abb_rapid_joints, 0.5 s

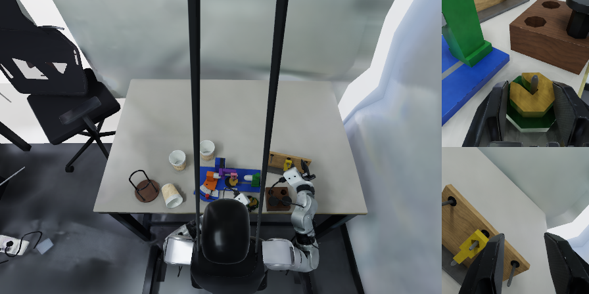R joints -7 -37 -19 -41 -12 46 30, 331 -260 194, 98 2 -18, 14 -71 69, 31. L joints -22 19 -50 -12 -21 28 -3, 238 -102 26, 49 -78 -38, -85 -53 0, 36. Camera -117 3 1061, 51 3 -86, 3 -100 -2
T_ROB_R: MoveAbsJ [-7.2,-36.8,-19.3,-40.9,-11.9,45.7,30.3], vmax, fine, tool0;
T_ROB_R: g_MoveTo 30.8;
T_ROB_L: MoveAbsJ [-22.0,19.1,-50.1,-11.9,-20.8,27.6,-2.5], vmax, fine, tool0;
T_ROB_L: g_MoveTo 36.0;

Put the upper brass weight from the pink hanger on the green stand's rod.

T_ROB_R: g_MoveTo 31.5;
T_ROB_L: MoveAbsJ [-21.9,19.1,-50.5,-11.6,-20.6,27.2,-2.7], vmax, fine, tool0;
T_ROB_L: g_MoveTo 23.5;
